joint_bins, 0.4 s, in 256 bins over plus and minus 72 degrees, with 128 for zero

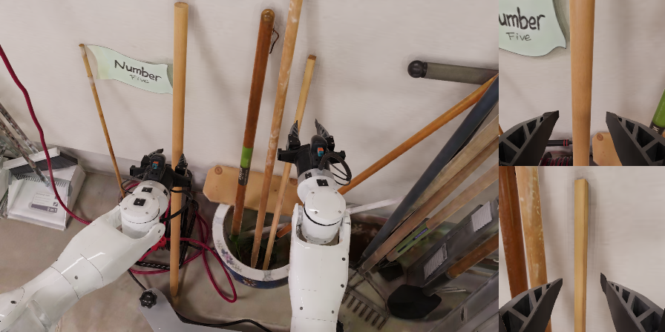R joints -70 -97 90 -74 -5 19 9, 670 -111 858, 96 18 -24, 16 -98 -9, 44. L joints 61 -55 -35 -74 -58 9 28, 611 212 737, 88 -1 -48, -4 -100 -6, 55. Camera 100 -62 1784, 44 7 -90, 15 -99 0

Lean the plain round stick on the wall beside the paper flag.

done
